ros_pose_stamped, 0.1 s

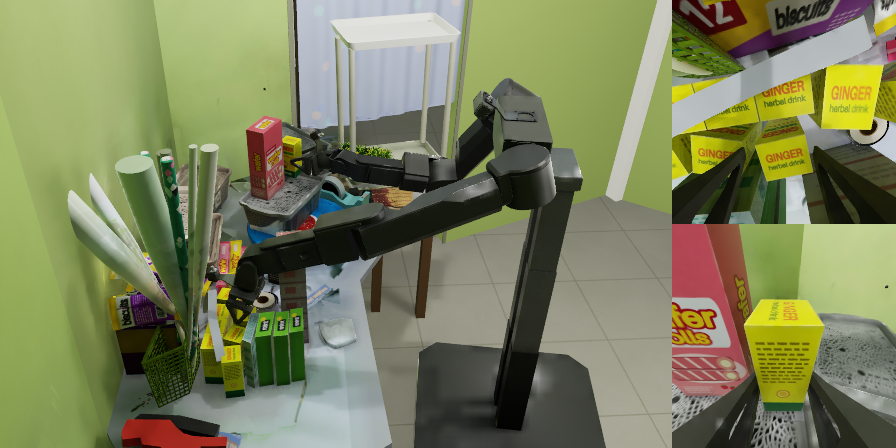R 641 -314 199, 94 -28 -17, -28 -96 2, 47. L 662 320 97, 23 3 -97, -6 -100 -4, 71. Camera 230 1564 1254, 12 -82 -56, -99 -15 0
right_pose: {position: {x: 0.6406, y: -0.3140, z: 0.1988}, orientation: {x: 0.758, y: -0.103, z: 0.637, w: 0.100}}
right_gripper: {position: 0.0471}
left_pose: {position: {x: 0.6616, y: 0.3203, z: 0.0973}, orientation: {x: -0.993, y: 0.030, z: -0.113, w: 0.016}}
left_gripper: {position: 0.0709}

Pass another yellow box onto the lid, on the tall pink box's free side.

right_pose: {position: {x: 0.6511, y: -0.3167, z: 0.1915}, orientation: {x: 0.760, y: -0.105, z: 0.633, w: 0.100}}
right_gripper: {position: 0.0402}
left_pose: {position: {x: 0.6617, y: 0.3184, z: 0.0925}, orientation: {x: -0.993, y: 0.028, z: -0.113, w: 0.012}}
